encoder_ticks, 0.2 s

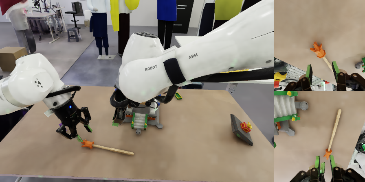R joints -11 4 66 -124 10 140 137, 313 102 143, -2 30 -95, -100 -6 0, 25. L joints -23 -30 5 -163 -29 131 -61, 293 230 76, -12 -39 -91, 90 -43 7, 50. Camera -101 18 577, 82 1 -57, 3 -100 2
1925,2094,2802,632,2165,3637,3609,25,1787,1709,2107,188,1720,3537,1353,50

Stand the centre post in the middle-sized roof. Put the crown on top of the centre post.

2020,2193,2745,657,1991,3653,3804,25,1793,1705,2106,172,1697,3560,1317,50
